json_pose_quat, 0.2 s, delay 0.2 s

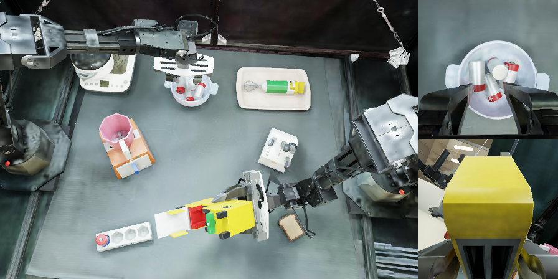R -153 -44 168, -33 91 25, 88 21 42, 48. L 235 68 81, 27 -1 -96, -1 -100 1, 38. Camera -305 -25 877, 41 1 -91, 7 -100 2
{"right": {"position": [-0.153, -0.044, 0.168], "rotation": [0.532, -0.232, -0.568, -0.584], "gripper": 0.048}, "left": {"position": [0.235, 0.068, 0.081], "rotation": [0.004, 0.991, -0.003, 0.134], "gripper": 0.038}}

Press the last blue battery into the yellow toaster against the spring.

{"right": {"gripper": 0.004}, "left": {"position": [0.221, 0.063, 0.137], "rotation": [0.020, 0.992, -0.017, 0.124]}}
